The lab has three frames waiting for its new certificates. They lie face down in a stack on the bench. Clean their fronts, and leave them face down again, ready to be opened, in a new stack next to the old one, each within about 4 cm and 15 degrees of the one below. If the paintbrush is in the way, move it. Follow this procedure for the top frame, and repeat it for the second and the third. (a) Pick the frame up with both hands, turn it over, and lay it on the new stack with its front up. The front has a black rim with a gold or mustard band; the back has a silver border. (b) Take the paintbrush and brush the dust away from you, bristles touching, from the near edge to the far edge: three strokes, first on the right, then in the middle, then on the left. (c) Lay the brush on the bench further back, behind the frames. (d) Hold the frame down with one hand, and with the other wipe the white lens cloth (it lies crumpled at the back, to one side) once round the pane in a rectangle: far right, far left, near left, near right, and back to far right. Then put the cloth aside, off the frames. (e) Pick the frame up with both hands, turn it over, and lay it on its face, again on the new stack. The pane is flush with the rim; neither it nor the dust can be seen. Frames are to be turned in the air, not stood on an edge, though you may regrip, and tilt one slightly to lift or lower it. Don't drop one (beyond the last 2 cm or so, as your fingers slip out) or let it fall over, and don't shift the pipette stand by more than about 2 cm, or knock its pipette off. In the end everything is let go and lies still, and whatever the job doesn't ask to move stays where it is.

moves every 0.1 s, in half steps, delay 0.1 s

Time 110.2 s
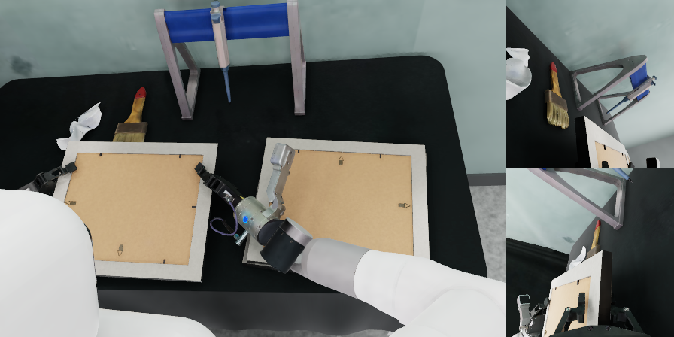C559 R446701371437519575541590512028e546651282 L373699376575519563539410480026e328628280

R455542512489504491490 L476556517491494507490
R467520506494502497490 L491534509495498505490
R475506497493500489514 L504516501494500515514
R481502492487498476509 L514510496489500528511
R483502492492496471514 L509508495496500531516
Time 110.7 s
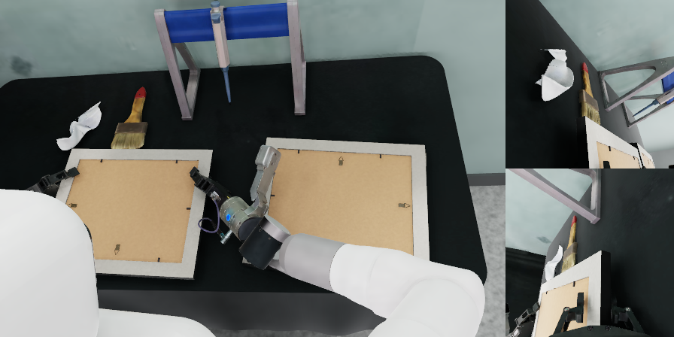C559 R441710373444534575552585500035e539652287 L369709379569534565551414491034e330630282

R492508497498498470508e488490520 L500510498504500530509
R499514496498500470505e488492516 L492512497503502522505
R505510495498500470500 L484506500502502514500
R510500497500498482500 L478500505501500506500
R512498496 L478500503
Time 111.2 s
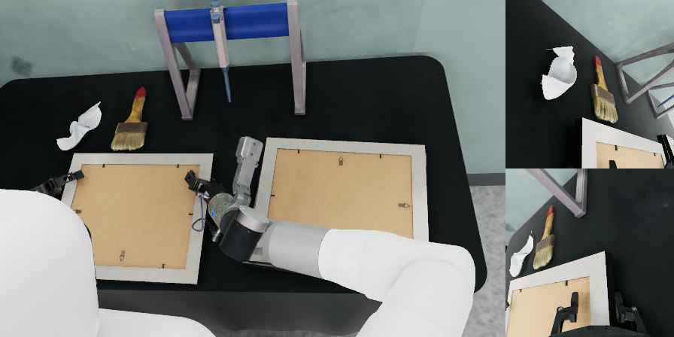C559 R442712373455550574573569497045e538649292 L368712379561546564566426490045e327625280

R518500498 L476500501
R518500498 L478500501
R510500497 L486500502
R512492496 L486490502
R516482496 L482480500
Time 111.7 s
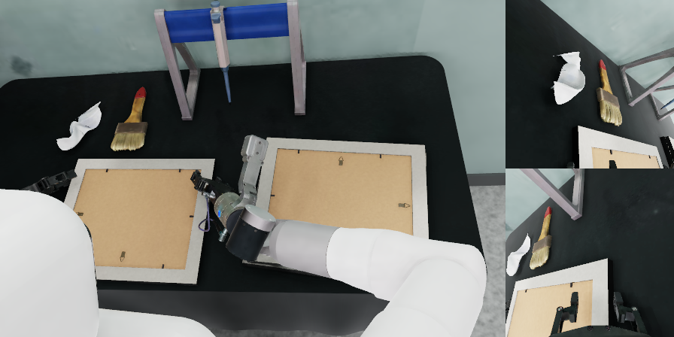C559 R445712372456551574573568498046e540647292 L364712379561547564567426491046e327625281

R514488500 L484484500
R504496501 L492492501
hold
hold
hold
R500496498507490491523 L502488500509512507524
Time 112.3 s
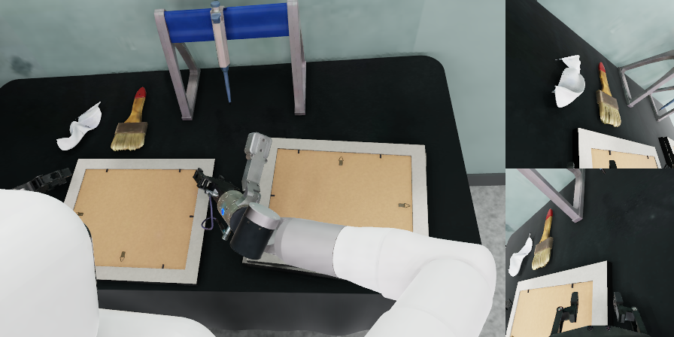C559 R447710372456551574574568498046e543645291 L362710379561547564567426491046e327624280

R500490498516478482523 L504480498516526516524
R504486499519474477515 L504478499521528519516
R506486499517474478500 L508478499520528518500
R506486499517472478500 L516480496518530518500
R508486499517472478500 L518480496518530518500
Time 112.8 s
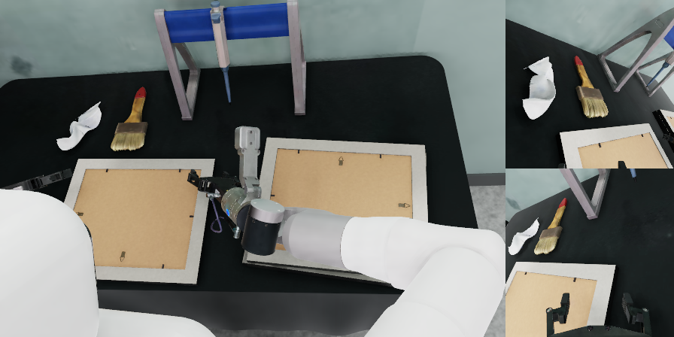C559 R447707372449549571582554521068e545640294 L364705378568547556571439464068e327623281

R510488499517474478500 L526480495518530516500
R510488497517474476500 L529482492518530516500
R512488496517472476500 L537482491520532516500
R514486496517472478500 L541484489518532514500
R518486498517474478500e518474500 L545484488518532514500
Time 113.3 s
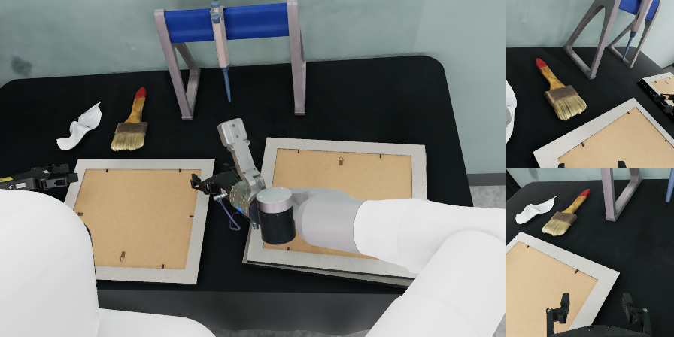C559 R449704371442550565582531549068e549632296 L371701376575550544565458436068e327621283

R518488496515474476500 L549484488518532514500
R520488495515474478500 L554484485518532514500
R520486495515472478500 L556486485520534512500
R524490495515472476500 L558488484520534512500
R524486495515472476500 L560490484518532512500
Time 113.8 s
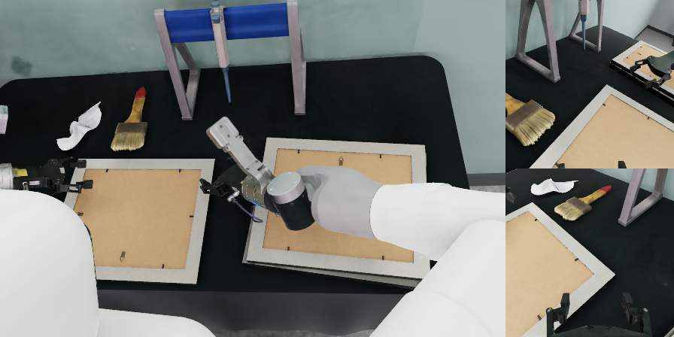C559 R454701369438553557570506571068e553624296 L384698372579554529547478414068e328620286

R525488493515474476500 L564488482518534512500
R528488494515474476500 L566488481518534512500
R529490492513472476500 L568488481520534512500
R531488494515472476500 L570490481520534512500
R535488491515472476500 L570492481517534510500
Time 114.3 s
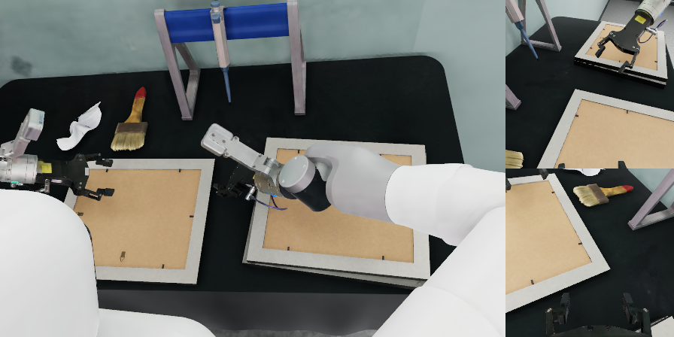C559 R460698367436560548548482586068e556615296 L399696367579560515520498402068e330620289

R535490489513472476500e517474488 L572492481517534510500
R539490491513472476500e516474486 L574492478519534510500
R539488491513474478500 L576492478519536510500e519516522
R541490489513474478500 L574494478519536510500e521518525
R543492486511472476500 L576494478519534508500
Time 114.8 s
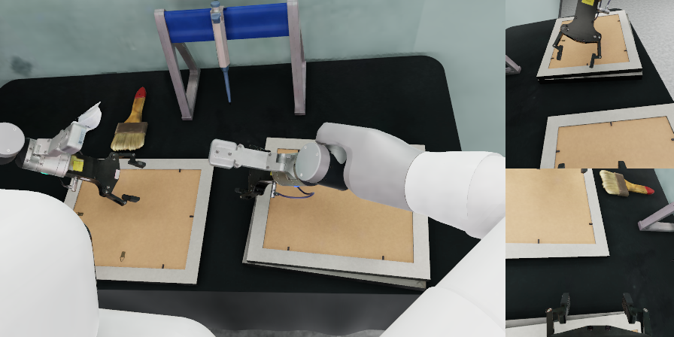C559 R469696364439568540519464591068e559607294 L416695362574567502489516402068e334622295

R545492488511472476500 L574496476517534510500
R547490488513472476500 L574496478517534510500
R551492485511472476500 L574498478519534510500
R552492483511470476500 L572500477519536510500
R556492485511470476500 L572500477519536508500
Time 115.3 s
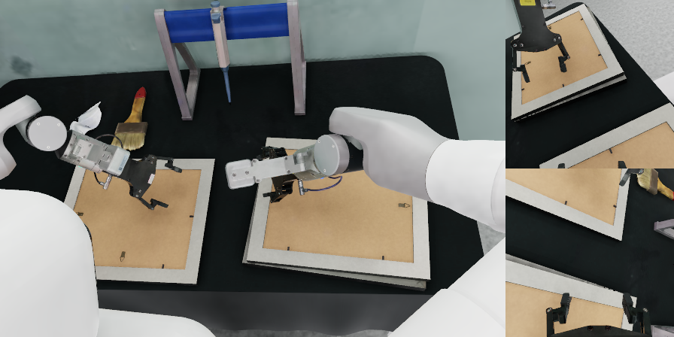C559 R481694360445577532486454587068e562600290 L434695357567574493459529414068e341624303

R558494482511472478500e520490469 L570500479519534508500
R560494482511472478500e524498465 L566500477519534510500
R560494480509472479500 L566500477521536509500
R564494480509472479500 L564502480521536507500
R568498479511472478500 L560504480521534507500
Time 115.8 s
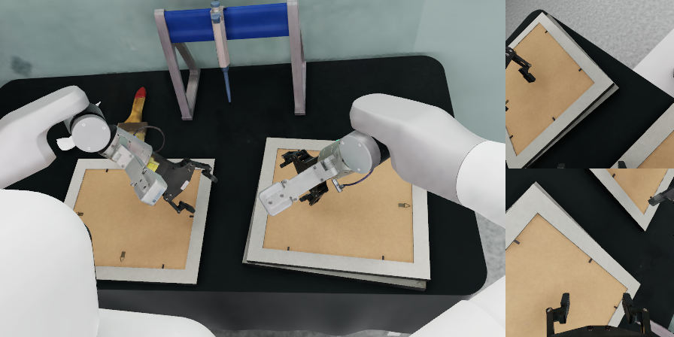C559 R496693355454585526453452574068e567597283 L450695353558581489433539437068e351625312

R572500477509470479500 L554506483521532507500
R571500475507470479500e522512455 L552506481519532508500
R547500488506484487500e518518465 L533504488511520507500
R543502486505486491500 L527504490513520506500
R555504477506476487500 L529508492519524508500
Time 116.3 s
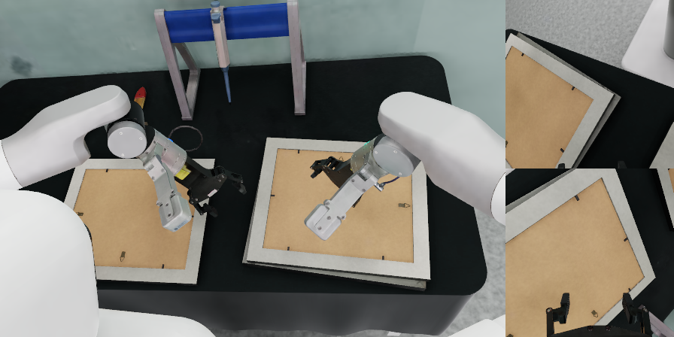C559 R511692350463590523430456557068e572597274 L462696349550586489418543462068e361625319

R550502483505482489500 L529506488513520504500
R550504483505482489500 L525504489513520504500
R562506480506476485500 L525508493517524506500
R558506480505482489500e513516464 L525506493515520504500
R556506483505482491500e511518462 L519506493515520506500
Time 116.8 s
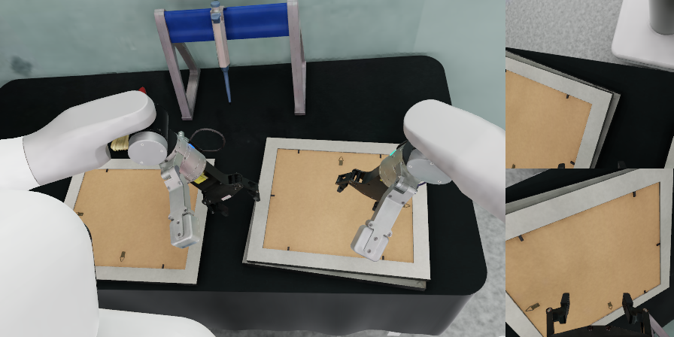C559 R525693345469593521415463538068e574597267 L468698347544590493411542485068e368624322

R564510478507478489500 L517508494517522508500
R558510478505480491500 L519506491515520506500
R552512481503480494500 L515508492515520504500
R552512483503480494500 L511508494515520504500
R548512484501484496500 L509508493513516504500
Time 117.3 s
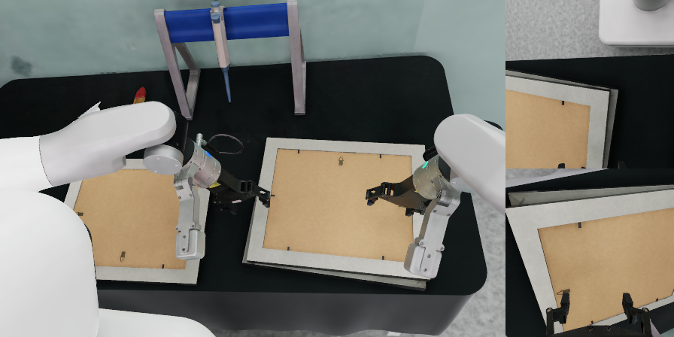C559 R538695340472594519407469518068e576600259 L472699347539592499408539507068e373623324

R539510487502488498500 L507506495510512503500
R521508491502494498500 L503504496504508501500
R515510492500492500500 L501504496504508503500
R515512492500488502500 L502504500508510503500
R519514491500490502500 L502506498508510503500
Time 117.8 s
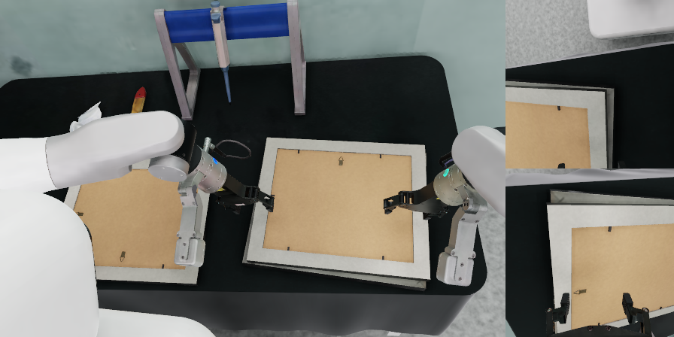C559 R545697338471594518405470507068e577601256 L474700346537593503408536518068e375622325

R515512492500492502500 L499506496506508503500
R515512492500492500500 L501504496506508503500
R515512492500492500500 L502504498506508501500
R513514490498492500500 L502504498506508501500
R511512493 L500504498504506501500
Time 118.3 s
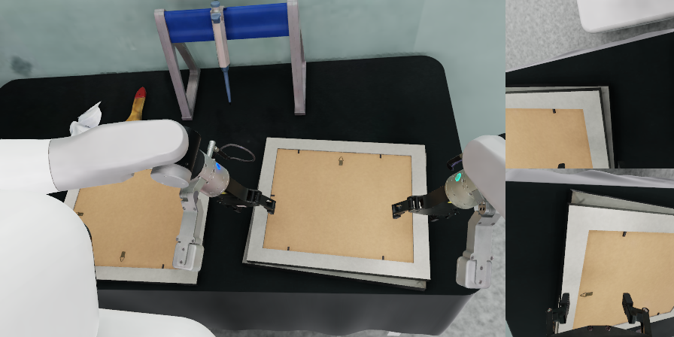C559 R548699337468593517405468498068e577601256 L474701347535593507409533526068e376622325

R505506495 L499502496
R502504498
R502504498
R502504498
R501504496
hold
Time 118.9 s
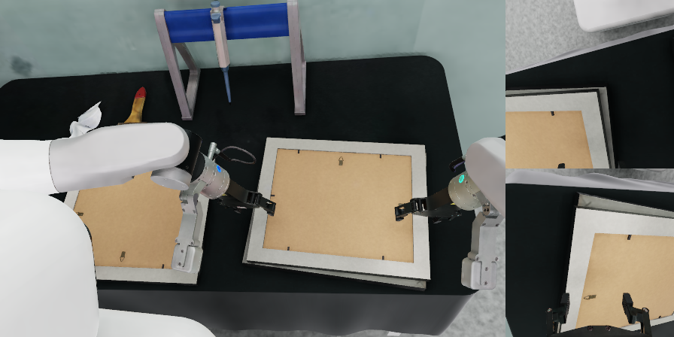C559 R549700336468593516405468497068e577601258 L474701346535593507410532528068e377622326

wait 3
R503508506491500495500 L509508507493500509500
R504516514483502490500 L518516516484498516500
R502532514480502486500 L520532518482498518500
R503550508478502485500 L512548515484498518500
R502546500485502492500 L505544505491498511500
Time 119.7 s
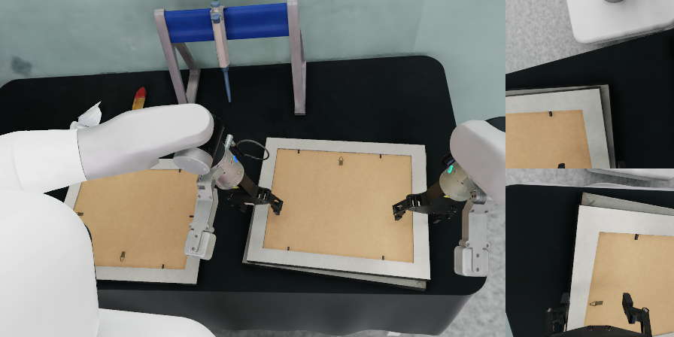C559 R550705338475597505403475502068e574601267 L477706348525597497407525526068e387622327

R502532500 L502534500497498504500
R488518500 L516520496
R470510504 L531512494
R464502505 L533504494
R466498504 L528500494
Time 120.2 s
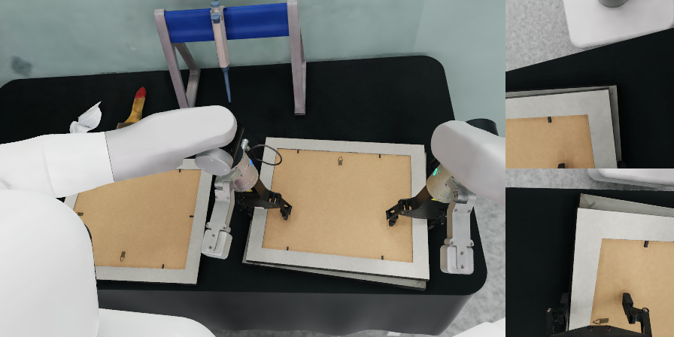C559 R548711339479598501402479505069e572602273 L480712349521598495405521524069e394624326

R468482502516496512500 L525484491510502487500
R468468500531494520500 L522468485521504473500
R469458498536494528500 L521460475524506467500
R466454502536492528500 L519460475524508467500
R468454500536492528500 L519462473524512467500
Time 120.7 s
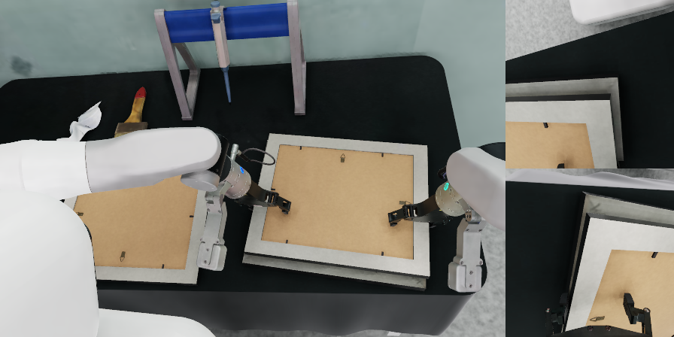C559 R549708338472594519404472497071e576602261 L480708350533594512409528530070e385624326

R466456500538490527500 L517462474524512467500
R467460498538488525500 L518464471524514467500
R469464494536486526500 L518466471524516469500
R467468492534484526500 L516470470524516469500
R469472492533484524500 L518470469524518469500
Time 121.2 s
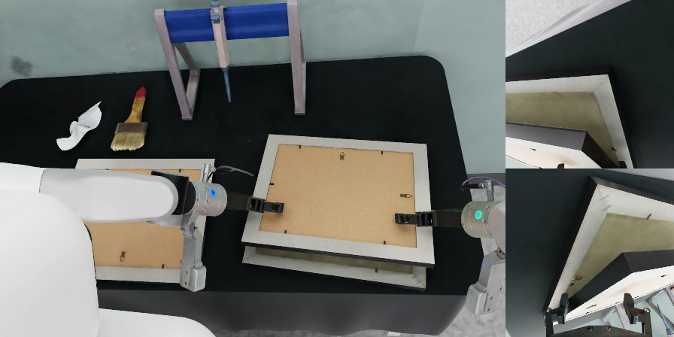C559 R549701337456578544410461478071e578604244 L479702350555578531420538546070e369625322

R473478491533484524500 L520474465522518469500
R472482489531484524500 L520476467522518467500
R474484489518490532500 L520478467507510463500
R473482491507494541500 L516478472493504459500
R473482497497498543500 L517474478484500458500
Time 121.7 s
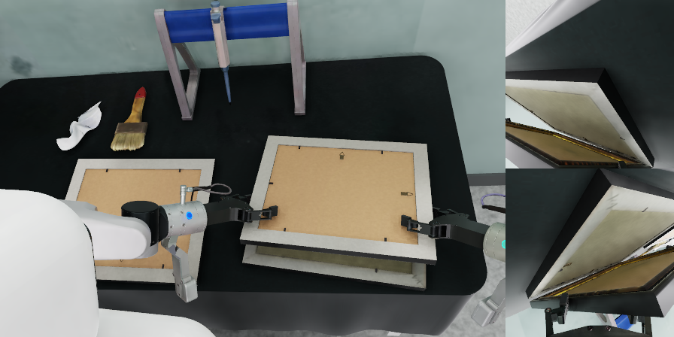C559 R550697336440555558421451463071e577605243 L478700348574556538434548558070e358629316

R473486497489500540500 L516472486481496462500
R474484499485504538500 L519472489476492467500
R474484501481506537500e498516516 L519472489472492467500
R474484503478506533500e499514508 L519472491472490471500
R473480508478508533500 L519472493471488476500
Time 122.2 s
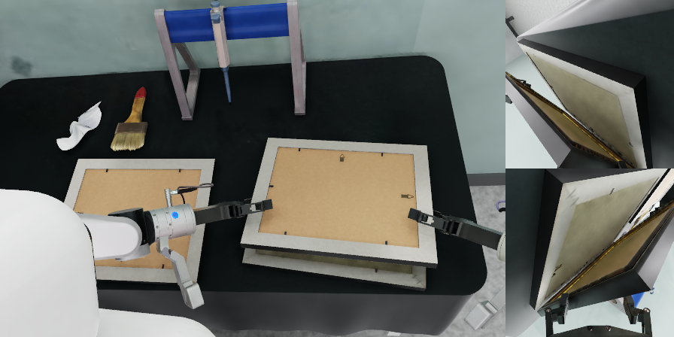C559 R551696336431542559436426479071e577606250 L477698348583542536445574539070e353633310

R475482509478510531500 L521472493469488478500
R474482514476510529500 L519474493467488478500
R474484516473510526500 L519476491467490482500
R476480517475512523500 L519478491468488484500
R478480519475514521500 L519480493466488486500
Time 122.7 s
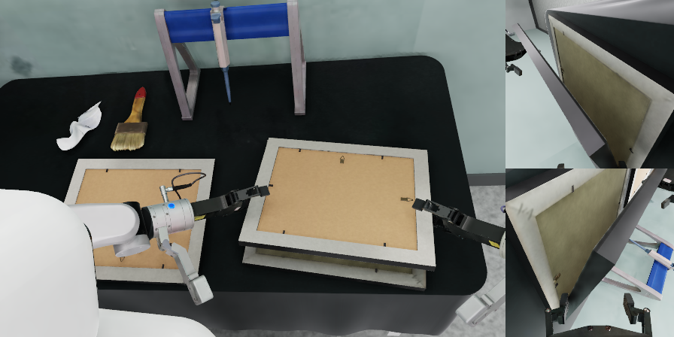C559 R551695337430542558453412508070e577607251 L477696350583542537453588507070e352636307

R486484516472514518500 L516484498464486491500
R496490513477514513500 L507490507473486493500
R493488511485512510500 L509488505481488494500e505516491
R484488504495508511460 L508490499491490491460
R480482503504506516460 L507486495498492484460
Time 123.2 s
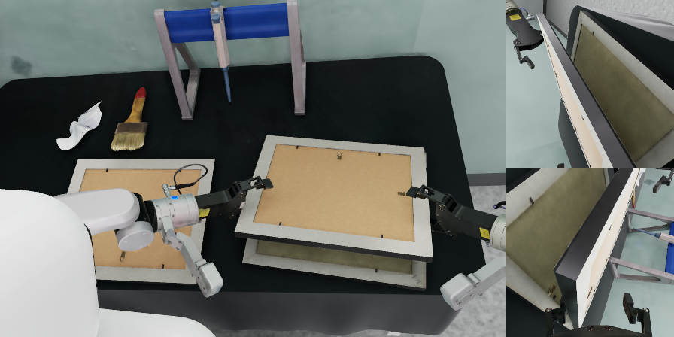C559 R548693340432545558467411531064e577606250 L479693350582545536460589481064e352639306

R471482498509506523460 L499486490501494478460
R469484494509508525460 L491484493503492473460
R467484492510506527471 L485482490502492471470
R467486492509504525478 L482482488503494473478
R471492494507502519481 L485486490501496480480
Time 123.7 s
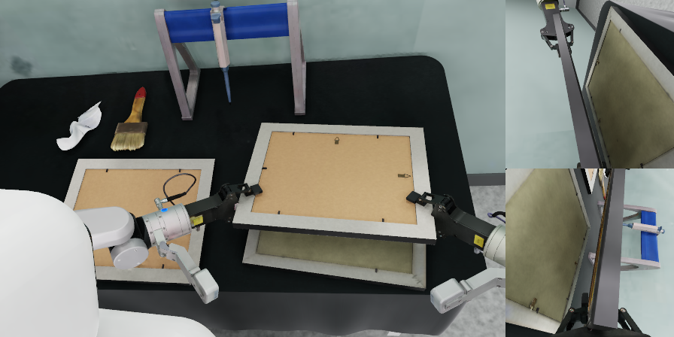C559 R545688339430526567488404524019e577607250 L476690349586527544480596480020e349643300

R477494493506500511483 L489488493502498488482
R479492497505500507484 L489490493503498492483
R480488499505500507484 L489490495503498494484
R480488499505500507484 L489490495503498494485
R482488498505500507490 L490488497503498494490
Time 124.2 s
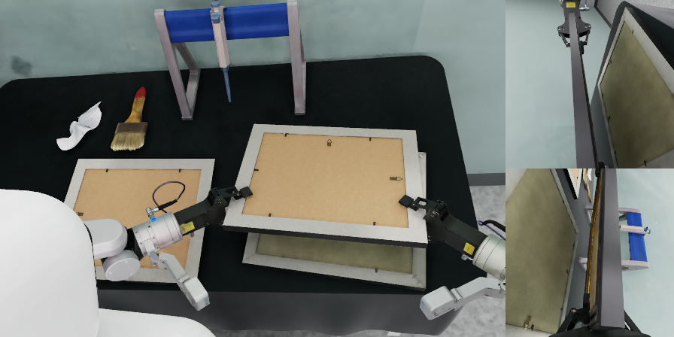C559 R541687338430517569496402520016e577608252 L473688348587517546490598482016e346643296

R482488498505500505490 L490490497503498494490
R488492500 L494492499
R492494501 L500494500
R494494503 L502494500
R496494502 L502494500
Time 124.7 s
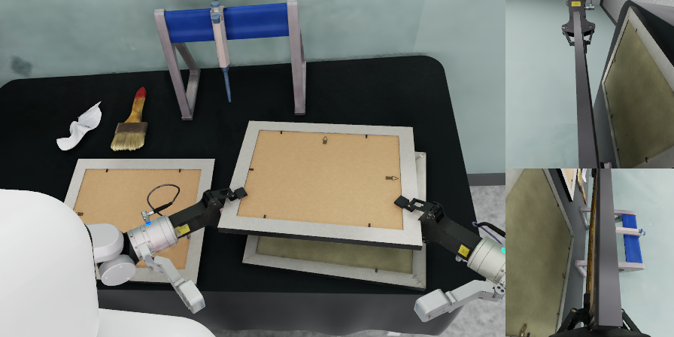C559 R539686337430515569498402518015e577608251 L471687347587514547493598483015e345643294

R496494502 L502494500
R496494502 L502494500
R496496502 L502496500
R496496502 L502496500
R496496501
R496496501
R477484493491500505490 L483480494490506501490
R458470485481500511490 L464464491480510503490
R443450481476500515490 L450442490474512501490
R437442480474500517490 L442434489468512500490
